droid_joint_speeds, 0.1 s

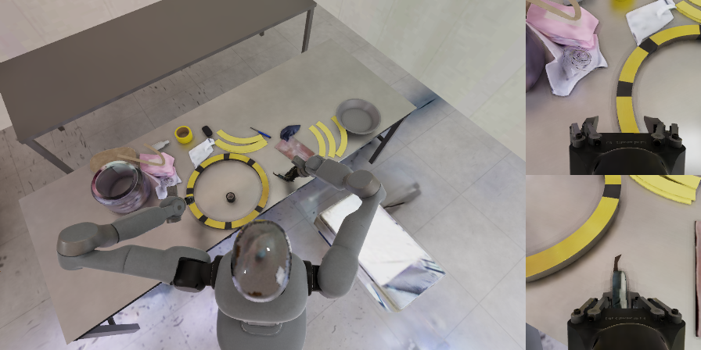R joints 22 66 -105 66 83 -14 -23, 599 -86 16, 21 45 -87, 90 -44 0, 23. L joints 75 14 0 -124 -124 7 -39, 390 423 113, 48 14 -87, 26 -96 -1, 71. Camera -115 -12 1431, 45 3 -89, 6 -100 0

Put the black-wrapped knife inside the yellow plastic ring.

[0.04, -0.02, 0.01, 0.05, 0.00, 0.00, 0.02, 1.00, 0.00, 0.00, 0.00, 0.00, 0.00, 0.00, 0.00, 0.29]
